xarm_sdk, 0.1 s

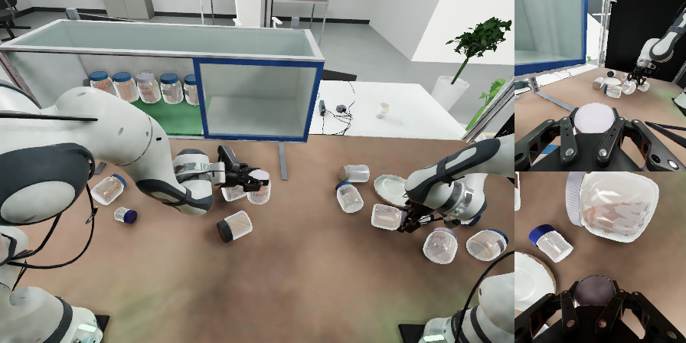R 382 -528 52, 9 11 -99, -91 42 -3, 72. L 472 5 184, 35 -88 -31, -91 -40 13, 71. Camera -144 34 822, 71 -1 -71, 2 -100 3
right.set_servo_cartesian([382.4, -527.9, 52.3, -178.0, 7.6, -114.5])
right.set_gripper_position(694)
left.set_servo_cartesian([472.1, 4.5, 183.8, 157.8, -70.2, -44.9])
left.set_gripper_position(690)

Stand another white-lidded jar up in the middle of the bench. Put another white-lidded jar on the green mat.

right.set_servo_cartesian([384.8, -523.5, 62.4, -178.0, 4.9, -115.0])
right.set_gripper_position(593)
left.set_servo_cartesian([476.9, 36.0, 218.9, 148.1, -69.1, -33.8])
left.set_gripper_position(590)
